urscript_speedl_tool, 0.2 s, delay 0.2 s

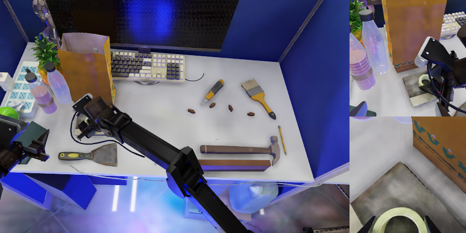R -230 816 446, -55 72 43, 63 1 78, 44. L -326 645 314, 27 34 90, 96 0 -28, 62. Camera 846, 9 86 51, 99 -10 0

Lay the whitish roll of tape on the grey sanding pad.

speedl(in_tool([-0.002, -0.009, -0.004, 0.03, -0.02, -0.01]), a=5) # right
rq_move(79) # right
speedl(in_tool([0.000, 0.000, 0.000, 0.00, 0.00, 0.00]), a=5) # left
rq_move(78) # left
